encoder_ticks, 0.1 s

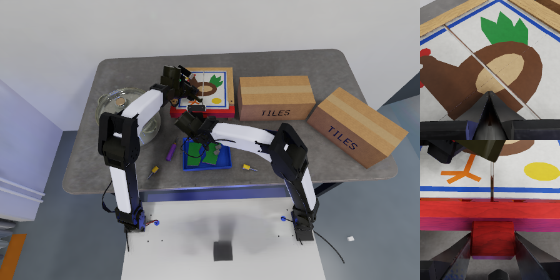R joints 57 119 92 -28 43 45, 380 54 117, 78 -4 -63, -5 -100 0, 40. L joints -19 115 90 -15 18 17, 513 75 139, 56 -51 -65, -68 -73 -1, 0. Camera -117 22 862, 47 0 -88, -3 -100 -2
2699,3400,3089,1732,2537,2566,40,1833,3359,3074,1872,2249,2243,0

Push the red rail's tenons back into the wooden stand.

2690,3411,3105,1736,2531,2554,0,1834,3364,3066,1868,2245,2240,0
